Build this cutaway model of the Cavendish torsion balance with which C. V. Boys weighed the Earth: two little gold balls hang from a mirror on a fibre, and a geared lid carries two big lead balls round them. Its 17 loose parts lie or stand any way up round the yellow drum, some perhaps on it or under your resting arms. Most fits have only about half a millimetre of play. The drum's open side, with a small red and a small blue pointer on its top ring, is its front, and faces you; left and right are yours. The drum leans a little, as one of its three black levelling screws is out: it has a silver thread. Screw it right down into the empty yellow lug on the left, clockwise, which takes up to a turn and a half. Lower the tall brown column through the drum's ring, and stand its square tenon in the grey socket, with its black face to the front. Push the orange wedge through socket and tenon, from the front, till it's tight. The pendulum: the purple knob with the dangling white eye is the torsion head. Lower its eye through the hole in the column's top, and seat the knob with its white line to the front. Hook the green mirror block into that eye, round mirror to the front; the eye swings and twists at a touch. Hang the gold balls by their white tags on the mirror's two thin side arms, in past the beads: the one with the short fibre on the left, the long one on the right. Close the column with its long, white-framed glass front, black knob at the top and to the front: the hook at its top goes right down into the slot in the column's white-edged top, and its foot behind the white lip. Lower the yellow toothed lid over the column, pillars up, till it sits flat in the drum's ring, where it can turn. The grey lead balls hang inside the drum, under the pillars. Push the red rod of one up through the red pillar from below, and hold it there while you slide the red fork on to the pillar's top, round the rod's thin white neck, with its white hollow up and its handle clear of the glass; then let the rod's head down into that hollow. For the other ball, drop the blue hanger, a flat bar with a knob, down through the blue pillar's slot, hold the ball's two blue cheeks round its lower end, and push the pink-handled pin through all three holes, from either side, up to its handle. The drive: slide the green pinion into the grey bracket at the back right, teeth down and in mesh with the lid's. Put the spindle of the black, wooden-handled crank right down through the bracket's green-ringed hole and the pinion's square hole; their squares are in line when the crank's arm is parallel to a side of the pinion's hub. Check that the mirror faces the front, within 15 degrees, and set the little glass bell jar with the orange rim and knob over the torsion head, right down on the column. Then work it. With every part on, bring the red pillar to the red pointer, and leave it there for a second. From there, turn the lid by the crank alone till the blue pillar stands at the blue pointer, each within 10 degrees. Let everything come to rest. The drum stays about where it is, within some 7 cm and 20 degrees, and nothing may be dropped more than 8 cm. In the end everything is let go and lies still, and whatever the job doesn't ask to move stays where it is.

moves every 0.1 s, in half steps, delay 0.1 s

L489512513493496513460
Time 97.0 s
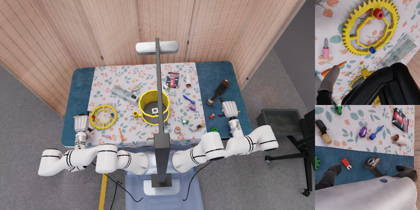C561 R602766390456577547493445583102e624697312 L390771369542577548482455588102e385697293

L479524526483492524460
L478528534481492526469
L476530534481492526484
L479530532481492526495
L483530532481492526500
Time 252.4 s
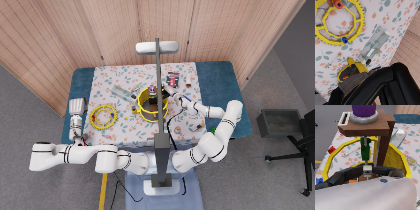C561 R501760410413549489488501599014e598707351 L389746386540575553484449585000e385679294

R498502496
R500502496
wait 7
R492502499498498498500
R486504499498494496500
R484502500500496496500
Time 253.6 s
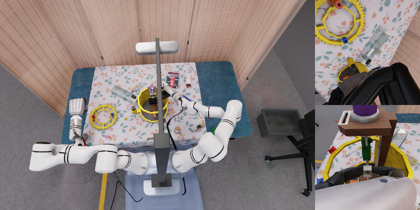C561 R500760409414549486486503599014e597707351 L389746386540575553484449585000e385679294

R488500501
R486502499
R486502499
R486502499
R488502501
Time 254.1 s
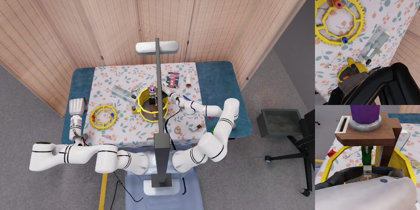C561 R496760409414550486485502599014e595707353 L389746386540575553484449585000e385679294

R494502501
hold
hold
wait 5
R498502500500500502500
R496504498498500504500
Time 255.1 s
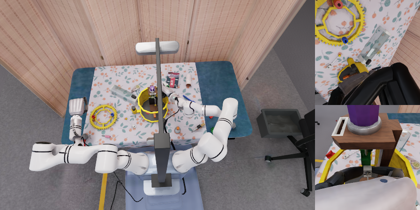C561 R495761409415550486486502599014e593707354 L389746386540575553484449585000e385679294

hold
hold
hold
hold
R500498500500500502519
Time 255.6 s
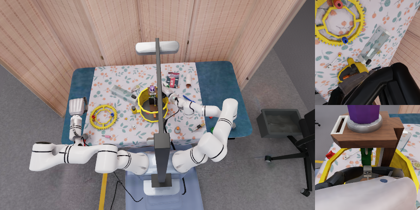C561 R495761409414549486486503599014e594708354 L389746386540575553484449585000e385679294

R500498502500500502519
R500498502502500500509
hold
hold
hold
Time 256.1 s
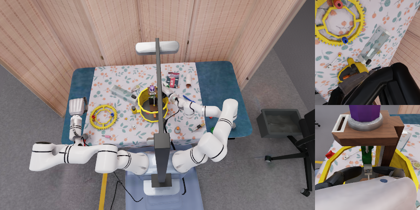C561 R495761409414549486486503599021e594708353 L389746386540575553484449585000e385679294

hold
hold
hold
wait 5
R516490502 L523518496497506512532
R534482506 L547536493496512522532
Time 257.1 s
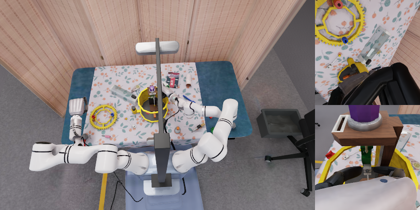C561 R496760409414548486485502599021e595708352 L390747385537577551487450585010e385681294

R539484508 L557536494498514518518
R555496498502508496500 L553534495498512518505
R568504487509512493500 L557538496498512522500
R568510485509512491500 L555536496498512518500
R568514485511512491500 L551532493498512516500
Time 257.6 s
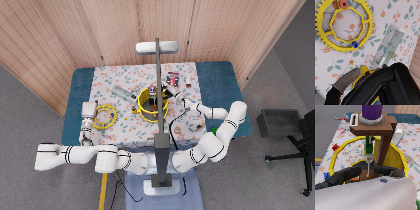C561 R509757408415552494491497600022e603707346 L404758384526586545507452587025e384690296

R574518486513514489500 L549532493498512518500
R578522484513516487500 L553534495498512518500
R552518487507510493500 L536522498499508512500
R551516491507510493500e517508472 L537522496499508510500
R565514495511514491500e520510462 L543530494498510518500
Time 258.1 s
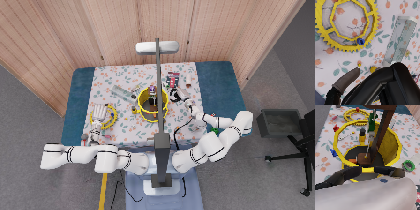C561 R524759406419557509500485599022e611712335 L414765382515590541523456587025e385699299

R579518496513516487500 L553536493496512520500
R553516495507510493500 L537524496497508512500
R551514497507508493500 L539526494497508510500
R564510501513510491500 L545534495496510518500
R580514502513514489500 L555540494496512518500
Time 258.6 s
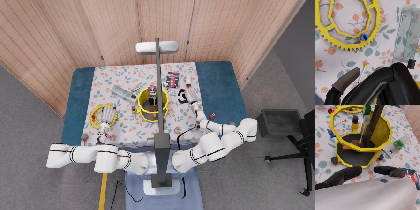C561 R539759406425561525508472596022e615714326 L424773381503592539537463585025e387707301

R554516500507510491500 L537528496497508510500
R552512503507508491500 L537528494497508512500
R565506509511510491500 L543534494496510520500
R579508510511512487500 L553540491494512517500
R554510504507508491500 L535526494497508512500
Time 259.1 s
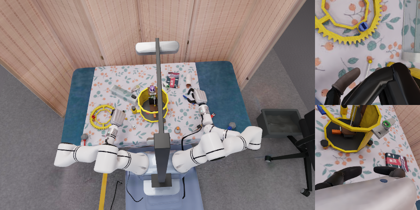C561 R555759408432563538514460591022e618715317 L435781380492593537549472582025e390716304

R552508505507506491500 L537528494497508512500
R563502511509506489500e509482487 L543536494496510518500
R577502514512508485500e511480487 L553540491494512517500
R555504508507506489500 L537528494497508512500
R555502508503504488500 L537528494497508512500
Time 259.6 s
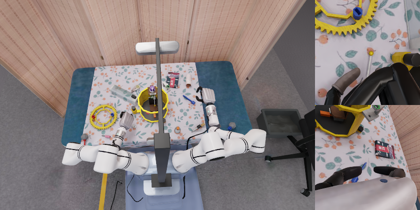C561 R568758411439564547515451586022e620712313 L444788378482592535558481579025e396724307

R565492511505504486500 L543534492496510520500
R579488512510504485500 L555540490494512519500
R554496508505502490500 L537528492497508510500
R554494500499500488500 L537528494497508512500
R563482494499498486500 L543532494496510520500
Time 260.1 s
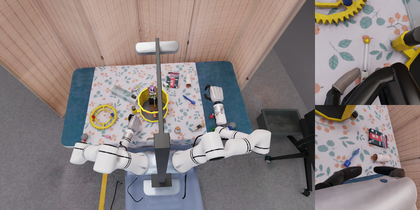C561 R581754413444566550510445583022e622705310 L453795377469588536566493574025e402732310

R575478496500498484500 L553536491494512516500
R553488495499498488500 L537528494497508510500
R543490488497498490500 L517514496498504504500
R536490480493498493500 L504504498
R538490480493498493500
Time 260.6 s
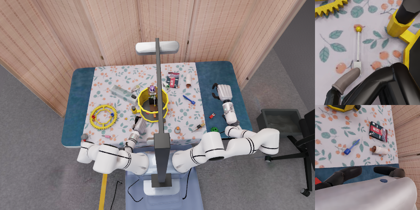C561 R592749412448570549504445583022e624695308 L461800376464586535571500571025e407736312

R528492485494498495500
R528496487495500493500
R521498488
R517498490496500498500
R517498492
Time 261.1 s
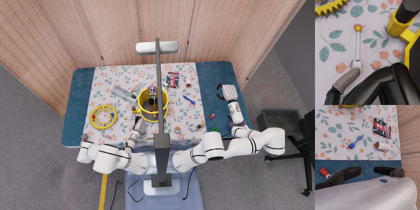C561 R597746408449573545500448585022e625686305 L461801376464586535571501571025e407736312

R519498490496500496500
R521500490
R515502493
R511504495
R508506497
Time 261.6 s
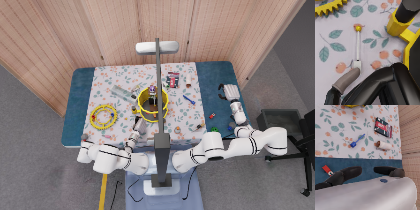C561 R599745407450575544499449586022e624684304 L461801376464586535571501571025e407736312

R508506497
R508506497
R508506497
R508506497
R508506497
R508506497
R506504499
R504502498
hold
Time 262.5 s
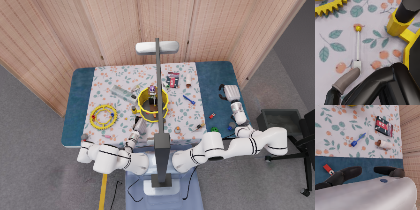C561 R600746407450575544499449586022e624683304 L461801376464586535571501571025e407736312

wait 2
L488512495
L477522492
L473524489
L481518492502500502500
L484516494
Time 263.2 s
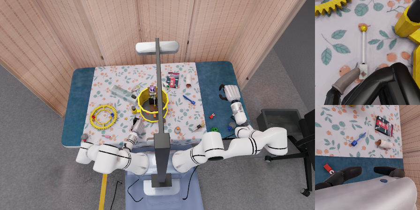C561 R600746407450575544499449586022e624683304 L456805375464586535571501571025e406736311

L490514497
L494512501
L496512504
L498512504
L500512504
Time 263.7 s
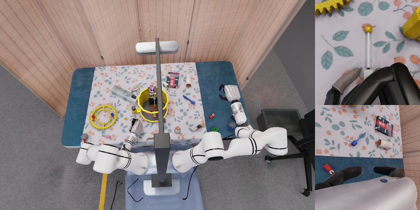C561 R600746407450575544499449586022e624683304 L454808375463586535570501571025e406736310

L502508502
L500504500
L500504498
L500506498
L500506498
L500504498
L500504498
L500504498
L500506498
L500506498
L500504498
L500504498
L500504498
L500504498
L500506498498500500471
